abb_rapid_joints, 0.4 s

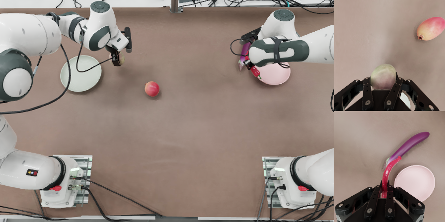R joints 25 16 -9 -130 2 146 -13, 516 -389 91, 0 -2 -100, 45 -89 2, 17. L joints -10 27 -12 -113 13 137 50, 566 300 94, -1 3 -100, -99 -14 0, 65. Camera -44 29 1042, 32 1 -95, 0 -100 -1
T_ROB_R: MoveAbsJ [24.7,15.5,-9.1,-129.9,1.6,145.8,-12.7], vmax, fine, tool0;
T_ROB_R: g_MoveTo 16.8;
T_ROB_L: MoveAbsJ [-9.5,26.7,-12.4,-112.6,12.6,136.6,50.4], vmax, fine, tool0;
T_ROB_L: g_MoveTo 64.5;

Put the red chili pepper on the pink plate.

T_ROB_R: MoveAbsJ [17.0,18.3,-12.2,-131.2,7.0,149.3,-14.1], vmax, fine, tool0;
T_ROB_R: g_MoveTo 0.4;
T_ROB_L: MoveAbsJ [-8.2,22.9,-7.5,-118.1,6.3,139.0,30.8], vmax, fine, tool0;
T_ROB_L: g_MoveTo 25.1;
